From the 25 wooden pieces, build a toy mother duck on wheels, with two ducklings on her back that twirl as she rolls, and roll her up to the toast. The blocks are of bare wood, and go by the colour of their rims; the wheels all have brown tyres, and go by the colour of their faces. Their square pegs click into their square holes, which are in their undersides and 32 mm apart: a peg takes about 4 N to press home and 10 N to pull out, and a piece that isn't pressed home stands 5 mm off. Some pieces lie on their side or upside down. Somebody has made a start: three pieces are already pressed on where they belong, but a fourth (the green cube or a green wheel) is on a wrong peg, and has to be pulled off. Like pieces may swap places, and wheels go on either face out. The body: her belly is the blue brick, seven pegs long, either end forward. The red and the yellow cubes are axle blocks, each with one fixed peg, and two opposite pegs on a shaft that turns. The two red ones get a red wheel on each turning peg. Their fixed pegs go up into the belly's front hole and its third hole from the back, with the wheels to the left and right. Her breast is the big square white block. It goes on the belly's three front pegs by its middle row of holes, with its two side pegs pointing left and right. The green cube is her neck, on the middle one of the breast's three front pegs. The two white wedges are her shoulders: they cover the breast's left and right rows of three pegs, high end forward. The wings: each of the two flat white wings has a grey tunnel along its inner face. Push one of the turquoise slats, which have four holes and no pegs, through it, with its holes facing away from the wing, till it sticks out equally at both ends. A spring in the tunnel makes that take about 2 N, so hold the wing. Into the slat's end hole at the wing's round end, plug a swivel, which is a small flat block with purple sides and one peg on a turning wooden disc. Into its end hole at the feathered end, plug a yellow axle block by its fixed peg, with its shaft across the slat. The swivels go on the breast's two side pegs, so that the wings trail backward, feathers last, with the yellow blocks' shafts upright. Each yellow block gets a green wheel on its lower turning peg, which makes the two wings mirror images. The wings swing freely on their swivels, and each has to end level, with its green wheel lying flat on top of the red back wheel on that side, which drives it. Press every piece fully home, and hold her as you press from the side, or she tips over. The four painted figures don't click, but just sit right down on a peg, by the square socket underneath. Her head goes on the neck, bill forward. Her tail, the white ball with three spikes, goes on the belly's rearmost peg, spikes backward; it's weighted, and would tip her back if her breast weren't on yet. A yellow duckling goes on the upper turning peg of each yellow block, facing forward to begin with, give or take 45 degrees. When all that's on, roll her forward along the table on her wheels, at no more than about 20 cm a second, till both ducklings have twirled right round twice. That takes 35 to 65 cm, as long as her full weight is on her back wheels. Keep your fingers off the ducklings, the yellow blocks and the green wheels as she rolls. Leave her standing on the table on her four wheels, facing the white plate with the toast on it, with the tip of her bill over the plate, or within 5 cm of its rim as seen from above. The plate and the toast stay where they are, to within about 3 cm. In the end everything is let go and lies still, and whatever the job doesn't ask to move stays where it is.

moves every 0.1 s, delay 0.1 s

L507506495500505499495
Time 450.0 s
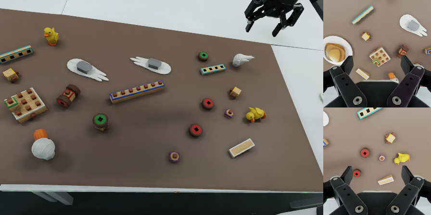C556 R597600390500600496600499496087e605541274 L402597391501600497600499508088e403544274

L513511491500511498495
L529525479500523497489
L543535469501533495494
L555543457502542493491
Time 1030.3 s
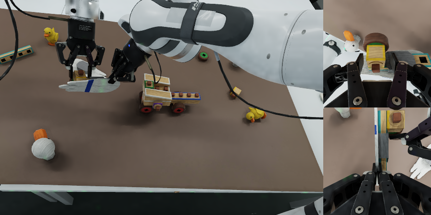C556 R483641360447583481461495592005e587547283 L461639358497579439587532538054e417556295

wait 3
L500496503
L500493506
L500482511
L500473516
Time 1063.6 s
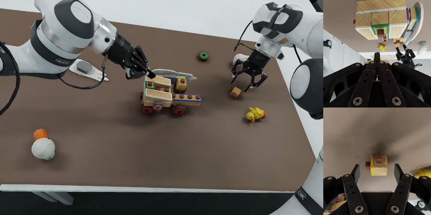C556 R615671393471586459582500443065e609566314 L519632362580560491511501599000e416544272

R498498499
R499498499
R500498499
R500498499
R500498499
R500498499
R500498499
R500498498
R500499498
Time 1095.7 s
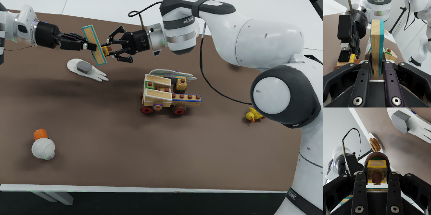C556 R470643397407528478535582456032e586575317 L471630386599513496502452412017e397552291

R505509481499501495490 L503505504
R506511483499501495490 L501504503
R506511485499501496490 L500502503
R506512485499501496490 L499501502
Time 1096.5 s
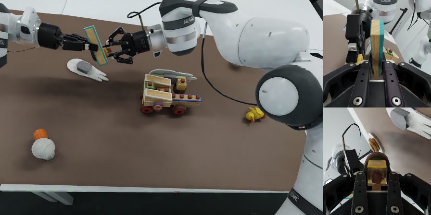C556 R471643394407531479537582456032e587572315 L471631387599512496503451413017e397553293

R502509492
R501505497
hold
R499499503
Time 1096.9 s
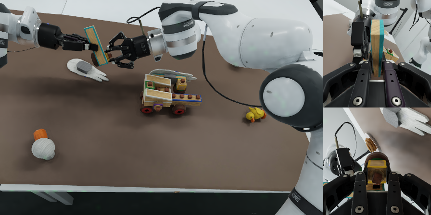C556 R472646391408532479538581455032e587570314 L471631387599512496503451413017e397553293

R498499503
R498499502
R498499502
R498499502
R498499502
R498500502
R499500502
R499500502
R499501502
R499501501
R499502501 L500501498
R499502501
R499502501
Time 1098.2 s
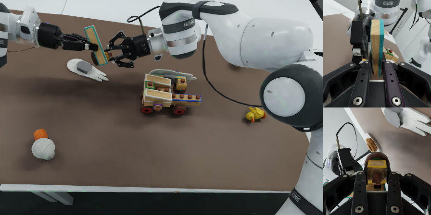C556 R471645392407532479538581455032e587571314 L471631387599513496503451413017e397553293

R499502501
R499502501
hold
hold
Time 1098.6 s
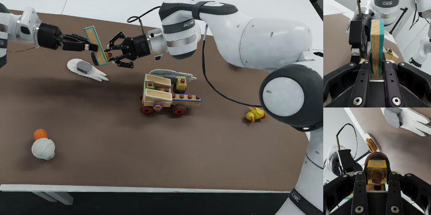C556 R471646392407531479537581455032e587571314 L471631387599513496503451413017e397553292

hold
hold
R499499498
R499499498
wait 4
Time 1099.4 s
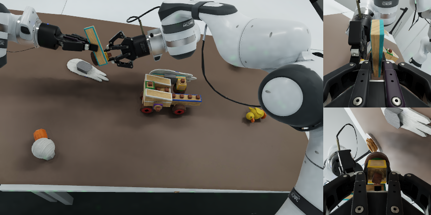C556 R471646392407531479537581455032e587571315 L471631387599513496503451413017e397553292

hold
R501501500
R500503500501499499490
R500501497
R500500495
R501500495
R502499494
R503498494
R503498494
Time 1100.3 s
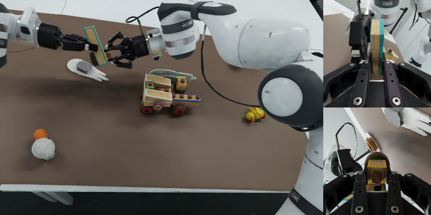C556 R470645391407531479537581455032e587571314 L471631387599513496503451413017e397553292

R503498495
R503498495
R503498495
R503498495
R503499495
R503500495
R503501496
R503501498
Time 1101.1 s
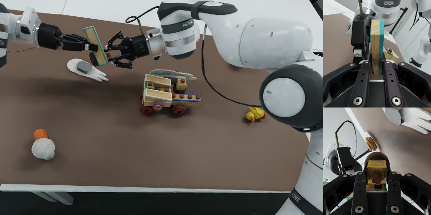C556 R470645390408532478538581456032e587570314 L471631387599513496503451413017e397553292

R503502500
R502502502
R502501502
R501501503
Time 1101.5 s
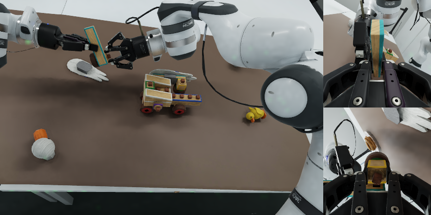C556 R471645389408532478538581456032e587570313 L471631387599513496503451413017e397553292

R501500503
R500500502
hold
hold
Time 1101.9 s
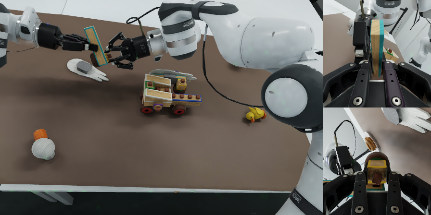C556 R471645390408532479538581456032e587569313 L471631387599513496503451413017e397553292

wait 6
R499498499
R499497497
R499496495499499500490
R498496493
R499497493
R499498493
R500499493
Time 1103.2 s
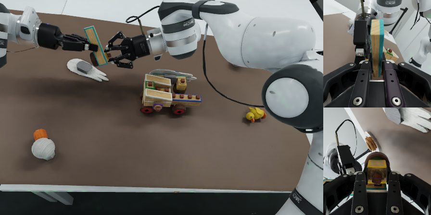C556 R471644390408532479538581456032e587569313 L471631387599513496503451413017e397553292

R500499493
R500499493
R500499494
R499499494
R499498495
R499498495
R499500498 L499501502
R500502501 L499501502
R500503502 L499501502
R500504504 L499501502
R500506507 L499501502
R500506508 L499501502
R500506508 L499501502
R500506507 L499501502
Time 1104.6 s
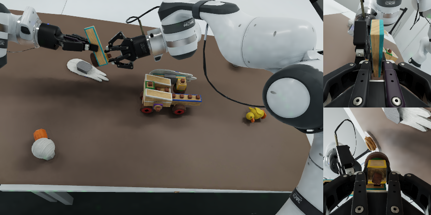C556 R471644389408532479539581456032e587569313 L471631387599513496503451413017e397553292

R500506507
R500506508
R500506509
R500506508
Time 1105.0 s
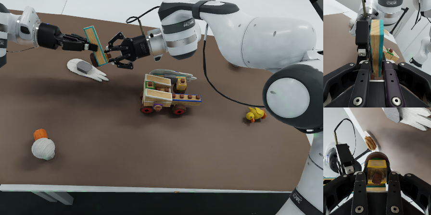C556 R471644389408532478539581456032e587569313 L471632387599513497504451413017e397553292

R500505508 L501499499
R500504506
R499501503 L501499499
R498497500 L501500498
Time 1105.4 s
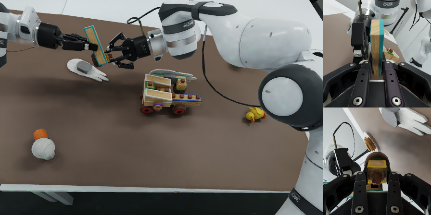C556 R472647391408532478539581456032e587571315 L471631387599513497504451413017e397553292

R498496499 L501500498
R498497498 L501500498
R499498498 L501500498
R499499497 L501500498
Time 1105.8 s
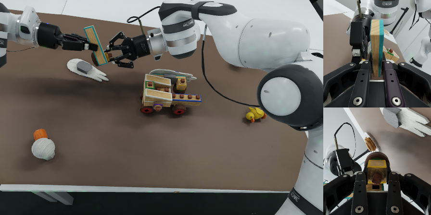C556 R471646392408532478538581456032e587572315 L471631387599513497504451413017e397553292

R500499498 L501500498
R501499498
hold
hold
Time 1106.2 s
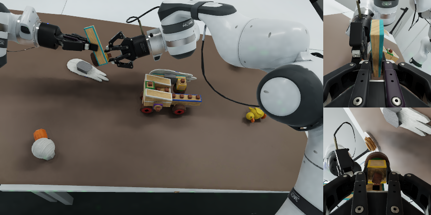C556 R471646391408532477539581456032e587572315 L471631387599513496503451413017e397553292

hold
hold
hold
hold
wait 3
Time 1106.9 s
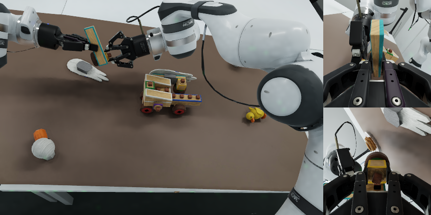C556 R471646391408532477539581456032e587571315 L471631387599513496503451413017e397553292

hold
hold
hold
hold
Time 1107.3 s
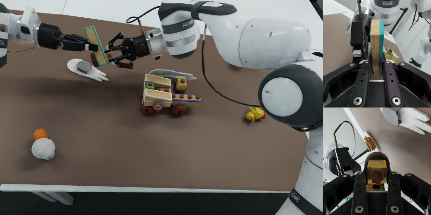C556 R471646391408532477539581456032e587571314 L471631387599513496503451413017e397553292

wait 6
R499499498501501500490
R498498497
R499498497
R499498497
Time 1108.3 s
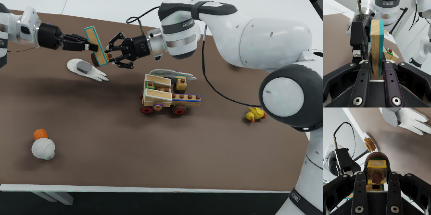C556 R471646390408533478539581456032e587571314 L471631387599513496503451413017e397553292

R500498499
hold
hold
hold
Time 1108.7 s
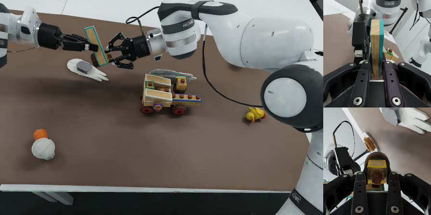C556 R471646390408533478540581456032e587570313 L471631387599513496503451413017e397553292

hold
R499498501
R499498500
R499498500
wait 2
R499499498
R499498497
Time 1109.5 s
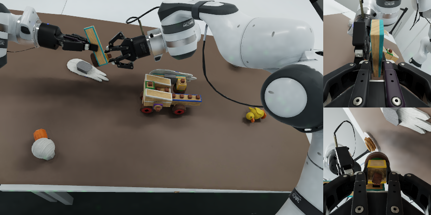C556 R471645390408532479539581456032e587569313 L471631387599513496503451413017e397553292

R499497495
R500496494
R500497495
R500497496
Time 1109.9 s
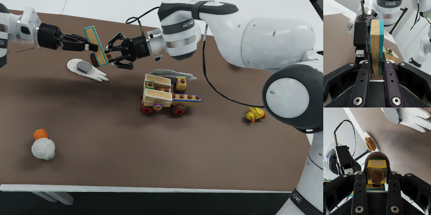C556 R471645389408533479539581456032e587569313 L471631387599512496502451413017e397553292

R499497496
R499497497
R499497497
R499497497
R499497497
R499497497
R499497497
R499498497
R499498497
R499498497
R499498497
R499499500
R500501502
R500501503
R500502506
R500504508
R500504509
R500504509
R500504509
R500504509
R500504509
R500504509
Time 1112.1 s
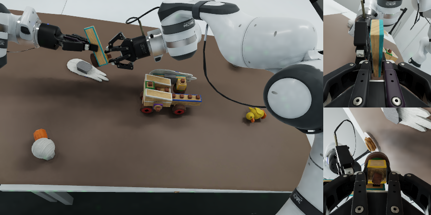C556 R471645389408533480538581456032e587569313 L471631387599512496503451413017e397553292

R499504508
R499506508 L501499498
R500505508 L502498497
R501505507 L502497496
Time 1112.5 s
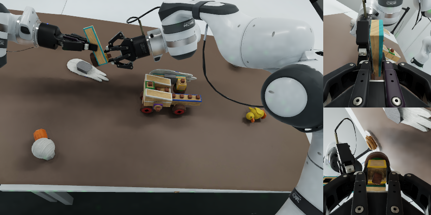C556 R471645390407530478537581456032e587570314 L471632388599514498505452413017e397553292

R501504506501502497490 L503496495499502498490
R502504505501502497490 L503497495499502498490
R501504503501502498490 L502497496
R499503499 L502498496
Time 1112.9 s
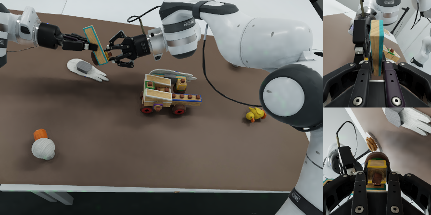C556 R472645392407531479537582456032e587571314 L471632388599513497504452412017e397553292

R497504495 L502499497
R497503494
R498503495
R500502496
